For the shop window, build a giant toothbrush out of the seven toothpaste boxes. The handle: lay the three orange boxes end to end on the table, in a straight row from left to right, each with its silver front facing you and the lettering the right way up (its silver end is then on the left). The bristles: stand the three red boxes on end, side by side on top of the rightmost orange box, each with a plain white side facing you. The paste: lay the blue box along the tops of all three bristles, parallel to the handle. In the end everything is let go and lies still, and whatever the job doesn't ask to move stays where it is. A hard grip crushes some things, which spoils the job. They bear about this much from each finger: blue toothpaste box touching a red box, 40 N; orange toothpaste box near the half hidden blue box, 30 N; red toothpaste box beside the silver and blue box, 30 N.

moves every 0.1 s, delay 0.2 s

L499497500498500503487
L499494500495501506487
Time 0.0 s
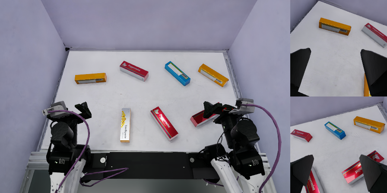C560 R574670337500511599596527497092 L419680343482507598596480519091

L498486502489502512490
L497475504485503518500
L496465509481506524500
L495464513479508528500
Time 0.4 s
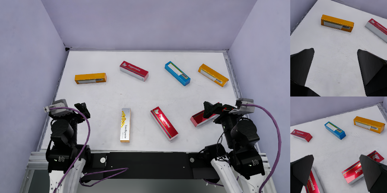C560 R574670337500511599596527497092 L419680343482513597597487520078

L495467519476510530500
L495470523475512530500
L494473529475515529500
L494476532475516529500
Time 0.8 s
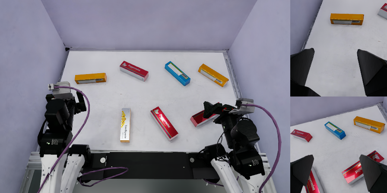C560 R574670337500511599596527497092 L417671348481531593598515515078

L492481537476518527500
L493484540476519526500
L492490544476521524500
L491493547476521523500
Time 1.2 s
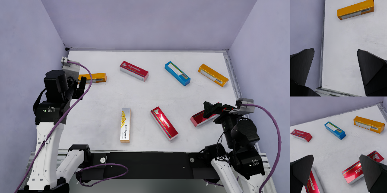C560 R574670337500511599596527497092 L415665360482551584591541494078

L490500548476523521500
L489505548477523520500
L488510548478525517500
L488516549478525516500
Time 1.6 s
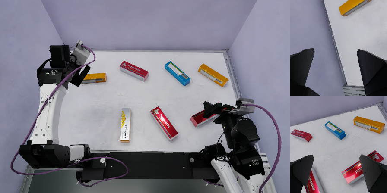C560 R574670337500511599596527497092 L412667378484569570577554465078

L488525548478526514500
L488531546478526512500
L488537542478527510500
L488540541479527508500
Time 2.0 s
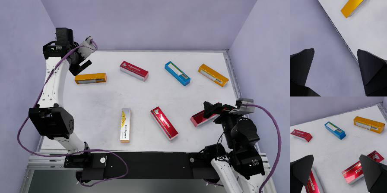C560 R574670337500511599596527497092 L408675395486582556557553437078

L488546536479527506500
L489551533479527505500
L490555526480526503500
L491557521480526501500
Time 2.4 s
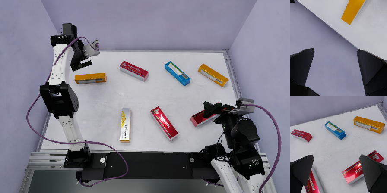C560 R574670337500511599596527497092 L403690411489591540536541416078

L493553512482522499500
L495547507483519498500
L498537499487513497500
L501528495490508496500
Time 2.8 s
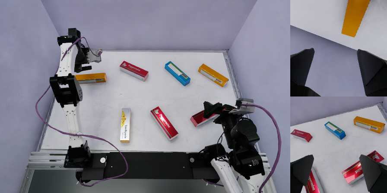C560 R574670337500511599596527497092 L400710419493597524515524404078

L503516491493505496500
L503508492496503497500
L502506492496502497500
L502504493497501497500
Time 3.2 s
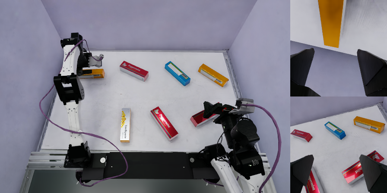C560 R574670337500511599596527497092 L399719420495599516508517402078

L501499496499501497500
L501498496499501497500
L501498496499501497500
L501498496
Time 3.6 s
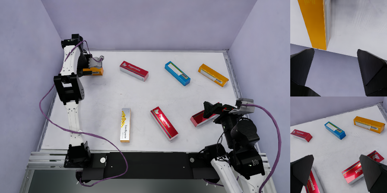C560 R574670337500511599596527497092 L399721419496599514507514401078

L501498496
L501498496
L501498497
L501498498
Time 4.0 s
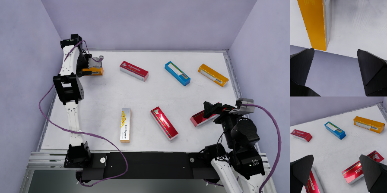C560 R574670337500511599596527497092 L399721419498599514507514401078

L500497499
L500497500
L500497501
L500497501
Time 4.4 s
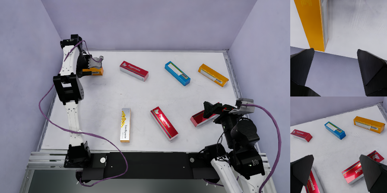C560 R574670337500511599596527497092 L400721418499599512506512401078

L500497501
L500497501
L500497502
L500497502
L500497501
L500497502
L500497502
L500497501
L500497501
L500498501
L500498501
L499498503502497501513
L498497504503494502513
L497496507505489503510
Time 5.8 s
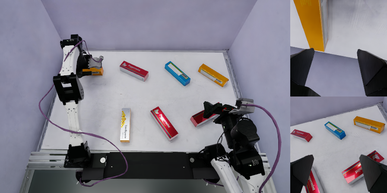C560 R574670337500511599596527497092 L400721418499599512507512401080

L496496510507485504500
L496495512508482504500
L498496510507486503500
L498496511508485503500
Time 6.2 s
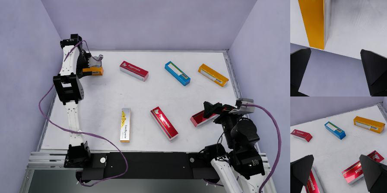C560 R574670337500511599596527497092 L398721419496599516516516403091

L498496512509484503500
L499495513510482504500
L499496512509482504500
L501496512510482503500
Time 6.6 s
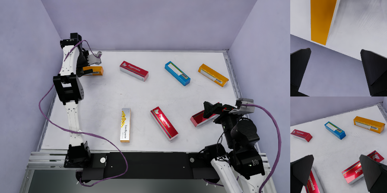C560 R574670337500511599596527497092 L397720421492598520527522406091

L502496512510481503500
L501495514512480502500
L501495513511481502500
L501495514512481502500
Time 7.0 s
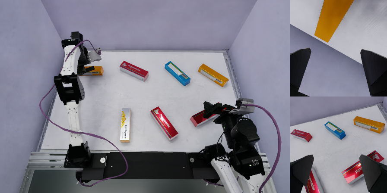C560 R574670337500511599596527497092 L396719424486596526541529414091

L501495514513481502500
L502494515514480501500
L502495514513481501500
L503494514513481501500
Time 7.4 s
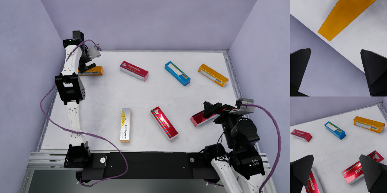C560 R574670337500511599596527497092 L396718426481593531554536424091

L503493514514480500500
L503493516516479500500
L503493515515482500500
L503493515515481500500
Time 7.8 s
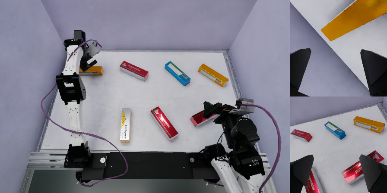C560 R574670337500511599596527497092 L396717428476590535566542438091

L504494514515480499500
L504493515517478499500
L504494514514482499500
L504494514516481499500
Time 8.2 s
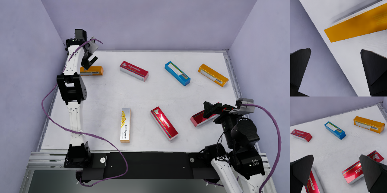C560 R574670337500511599596527497092 L397716431471587540575547454091

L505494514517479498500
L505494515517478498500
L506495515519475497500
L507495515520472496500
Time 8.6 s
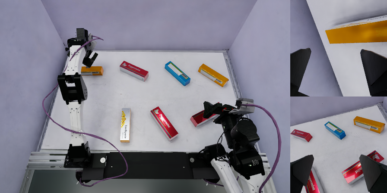C560 R574670337500511599596527497092 L398715433466583544583549472091

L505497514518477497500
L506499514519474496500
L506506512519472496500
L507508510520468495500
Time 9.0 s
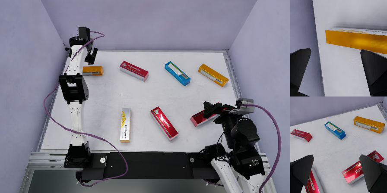C560 R574670337500511599596527497092 L399712435460578547588547497091

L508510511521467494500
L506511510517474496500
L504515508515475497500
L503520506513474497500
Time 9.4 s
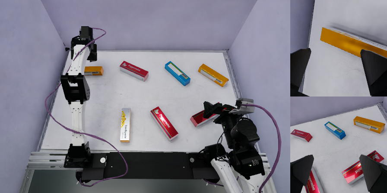C560 R574670337500511599596527497092 L402711436453574548588540526091

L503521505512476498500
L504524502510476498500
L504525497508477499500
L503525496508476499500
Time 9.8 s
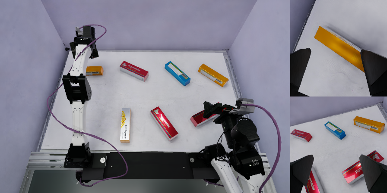C560 R574670337500511599596527497092 L403711437446570547581529550091

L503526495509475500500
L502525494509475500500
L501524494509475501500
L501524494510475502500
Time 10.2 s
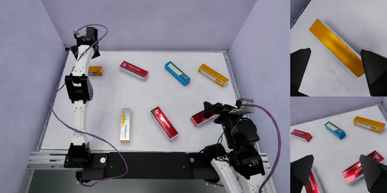C560 R574670337500511599596527497092 L404713436441569542572522566091

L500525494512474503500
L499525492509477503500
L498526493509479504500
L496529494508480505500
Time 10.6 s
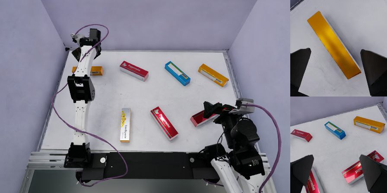C560 R574670337500511599596527497092 L406714436435566537557511581091

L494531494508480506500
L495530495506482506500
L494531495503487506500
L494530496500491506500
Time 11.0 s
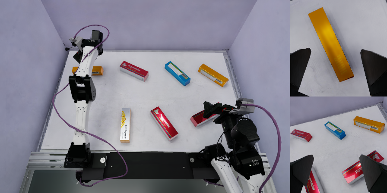C560 R574670337500511599596527497092 L405716435429563533543501590091

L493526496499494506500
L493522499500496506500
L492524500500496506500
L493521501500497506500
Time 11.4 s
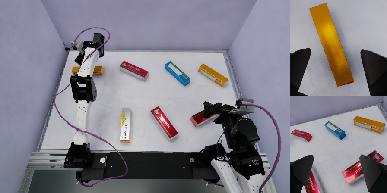C560 R574670337500511599596527497092 L405720434427562529537499593091

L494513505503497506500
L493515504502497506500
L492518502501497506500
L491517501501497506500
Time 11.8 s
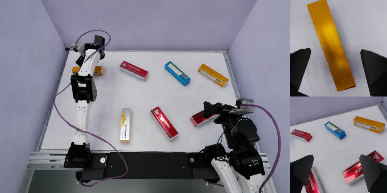C560 R574670337500511599596527497092 L404724434427562529536500593091

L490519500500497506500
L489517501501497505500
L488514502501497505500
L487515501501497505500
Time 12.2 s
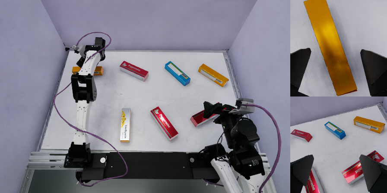C560 R574670337500511599596527497092 L404728435427562529536500593091

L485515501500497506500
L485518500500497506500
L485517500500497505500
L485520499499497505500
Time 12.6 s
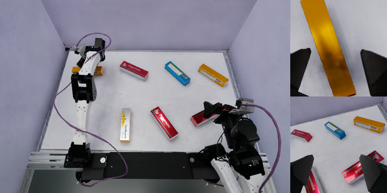C560 R574670337500511599596527497092 L404729436427561529536498593091

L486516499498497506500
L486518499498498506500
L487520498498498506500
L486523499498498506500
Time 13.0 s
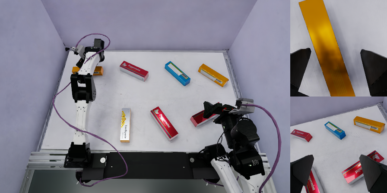C560 R574670337500511599596527497092 L402730436427561530535497594091

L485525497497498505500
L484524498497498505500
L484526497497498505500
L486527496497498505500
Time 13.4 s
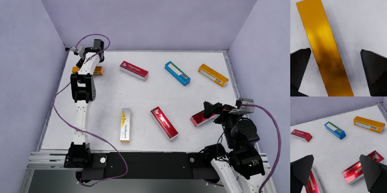C560 R574670337500511599596527497092 L401732437426561530535496593091

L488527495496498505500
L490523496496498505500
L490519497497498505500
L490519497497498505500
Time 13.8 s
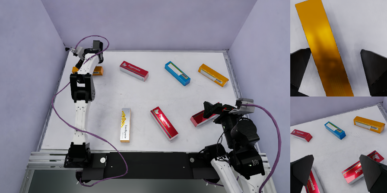C560 R574670337500511599596527497092 L400734437426560530535497594091

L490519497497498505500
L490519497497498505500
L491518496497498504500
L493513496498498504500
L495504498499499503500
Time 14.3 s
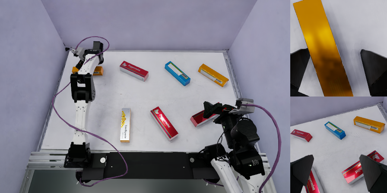C560 R574670337500511599596527497092 L399736437425560529535498594091

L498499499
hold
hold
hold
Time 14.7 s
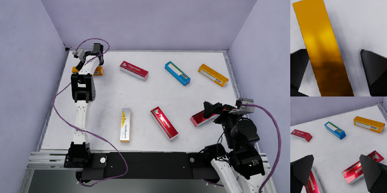C560 R574670337500511599596527497092 L397738436423558528534500594091

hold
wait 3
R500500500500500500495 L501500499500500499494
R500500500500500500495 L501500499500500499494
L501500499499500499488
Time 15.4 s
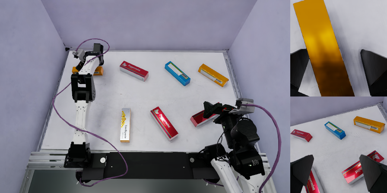C560 R574670337500511599596527497091 L397739436423557528534500594090

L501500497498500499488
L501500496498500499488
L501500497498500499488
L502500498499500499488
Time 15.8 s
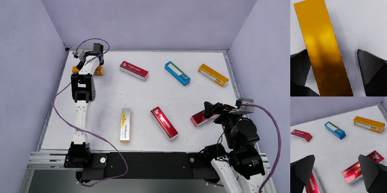C560 R574670337500511599596527497087 L397738437423557528534500594077

L502501499499500498488
L502501500500500498488
L502500500500501498488
L503501501500501498488
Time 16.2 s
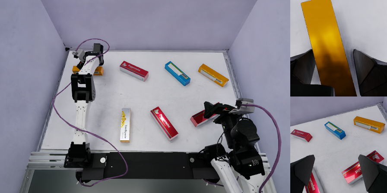C560 R574670337500511599596527497087 L397738436422557527533501594062

L503500502500501499488
L502500502500501499488
L502500502500501499488
L502500503501501499488
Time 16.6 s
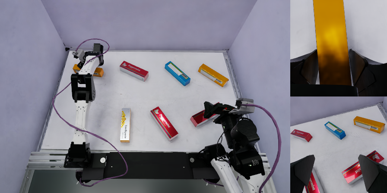C560 R574670337500511599596527497087 L397738435422557526533501594045

L502500503501501499488
L502500503501501499494
L502500503501501499494
R497501501497498499500 L502500503501501499494
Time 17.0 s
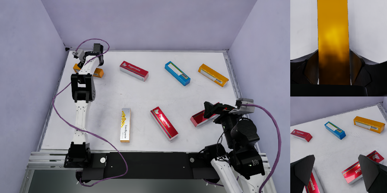C560 R574670337500511599596527497087 L397738435422557526533501594044

R494502503494496497500 L501500503501501499504
R486505506485490494500 L502492503
R480505507479485492500 L501485503
R473505508473480492500 L506467505503501499500
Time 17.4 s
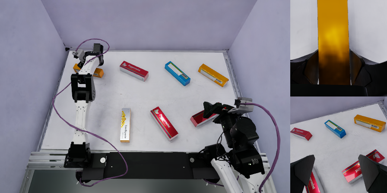C560 R573672338499514599597526498087 L397738435422557526533502594044

R468509508470475493500 L509450507505501500500
R466511506468472497500 L526443512514502499500
R467511504467472501500 L544443515520504498500
R468507503468472507500 L559449511525506495500
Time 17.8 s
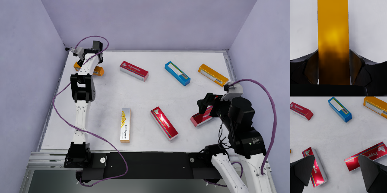C560 R566674343485542589598520507087 L399733437426561528535500594044

R467504501469471511500 L571442517532507492500
R469499503470473517500 L571437517538507489500
R470496504471475521500 L566434516541506487500
R473491508473478527500 L561439508540505485500
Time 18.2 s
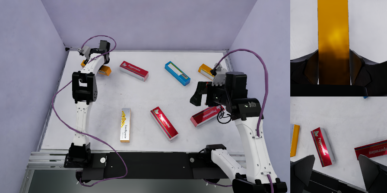C560 R558677348464568563593531520087 L416728435432562540544490589044

R476487510474481530500 L558441503540504484500
R480482515477485534500 L559444499539505481500
R483480520478488537500 L561444495539506479500
R487480521481492537500 L565444493540507477500
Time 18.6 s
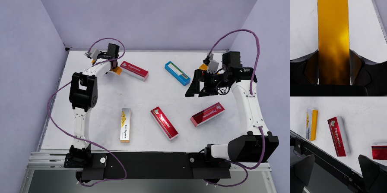C560 R553679357440573533580557521087 L434721431445559559549465580044

R491478521483495536500 L567442492540508475500
R494476517488498531500 L567441491539508473500
R496474514491500528500 L567441491538509471500
R497475507494501522500 L568439491537509469500
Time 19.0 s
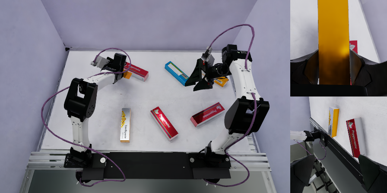C560 R552679369417555514556582508087 L455716422464551578549439562044

R497477504496501518500 L570438490536510467500
R497479499498501513500 L572435491535511465500
R497481497499501510500 L574433490534512464500
R497482496499501508500 L575430488532513462500
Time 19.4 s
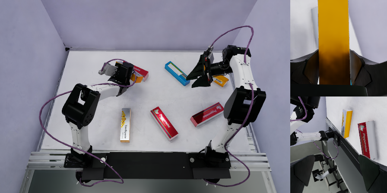C560 R552677373411543512544590503087 L476711416486539591540418542044

R498483497499501507500 L575429486530514461500
R498484496499501506500 L575434482528515461500
R498485497499501506500 L573441478525515461500
R499487497500500505500 L570451472521516462500
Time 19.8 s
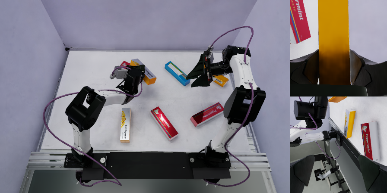C560 R552676372410542513542590503087 L496700411507523597523405521044

R499490498500500504500 L568452468519517462500
R499494498 L559446467518516462500
L552442467518515462500
L540440471516513465500
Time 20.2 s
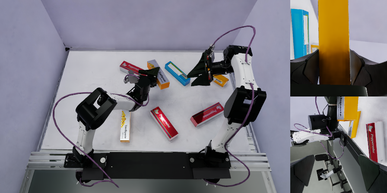C560 R551673372408538513538592503087 L518697402527508596502400508044

R500502500 L531441474515511467500
R500503500 L520447480513508472500
R500503500 L513452485511505476500
R500503500 L506459490509503480500
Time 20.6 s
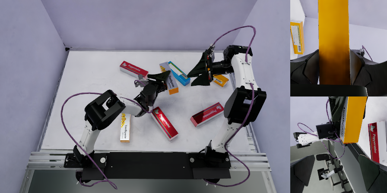C560 R551672372408537513537593503087 L531691394540494592482402502044

R500503500 L502463493507502483500
R500503500 L501465495507501485500
R500502500 L500467496506501486500
R500503500 L501468496506501486500
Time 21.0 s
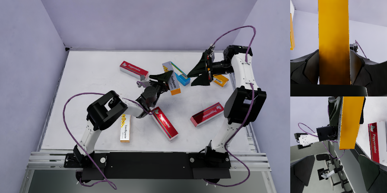C560 R551672372408537513537593503087 L533688392542489590475403499044

R500503500 L501468496506501486500
R500502500 L501470496506501488500
L499477496505501491500
L498486497504500494500
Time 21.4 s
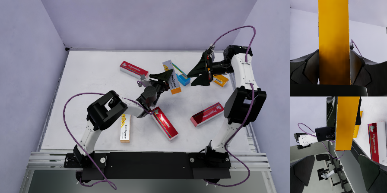C560 R551672372408537513537593503087 L534685392542485590470405498044

L498493499502500496500
L498497500
hold
L500503501
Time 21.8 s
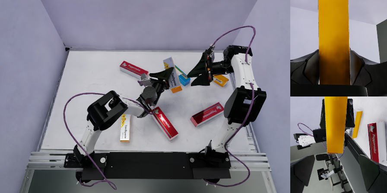C560 R551673372408537513537593503087 L534680391541478589463407494044

L500504501
L500504501
L500503501
L500503501
